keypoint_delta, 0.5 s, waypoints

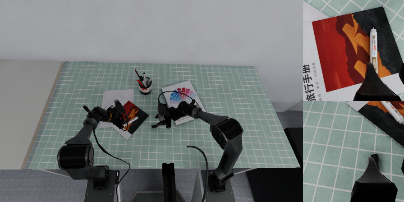R 33 863 389, -65 76 -9, -11 2 99, 39. L -170 856 396, 43 86 29, 58 -2 -82, 39. Camera 949, 0 86 52, 100 0 0

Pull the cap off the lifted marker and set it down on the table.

R500497500502501496500501505 L501498500502500496497500504
